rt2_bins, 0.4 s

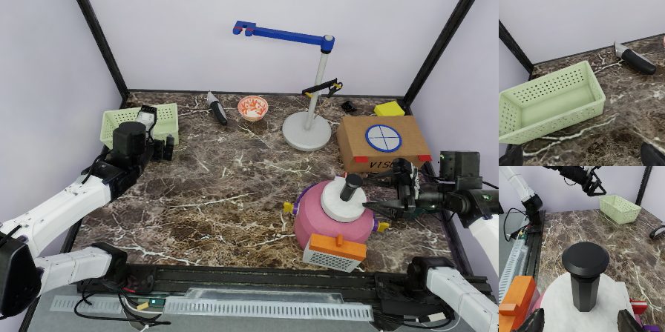R 154 -230 251, 18 95 -27, 98 -19 -2, 59. L 349 331 202, 90 4 -43, -5 -98 -21, 91. Camera -198 36 863, 56 2 -83, 4 -100 0

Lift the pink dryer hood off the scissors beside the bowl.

0 131 141 123 130 128 129 88 128 128 128 128 128 128 0
